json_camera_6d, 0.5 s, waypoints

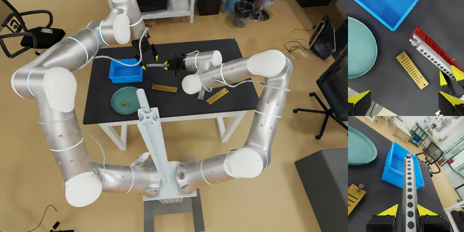R -50 -334 1191, -76 -9 64, -2 -99 -16, 20. L -148 -310 1062, 20 52 83, 75 -63 22, 83. Camera 1036, -2 -48 -88
{"right": {"position": [-0.050, -0.334, 1.191], "rotation": [-0.646, 0.131, -0.752, -0.015, -0.987, -0.158], "gripper": 0.020}, "left": {"position": [-0.148, -0.310, 1.062], "rotation": [-0.633, -0.579, 0.514, 0.749, -0.626, 0.218], "gripper": 0.083}}

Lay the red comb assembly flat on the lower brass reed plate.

{"right": {"position": [-0.031, -0.308, 1.140], "rotation": [-0.706, 0.334, -0.624, 0.017, -0.873, -0.487], "gripper": 0.000}, "left": {"position": [-0.086, -0.359, 1.053], "rotation": [-0.853, -0.388, 0.349, 0.514, -0.742, 0.431], "gripper": 0.084}}
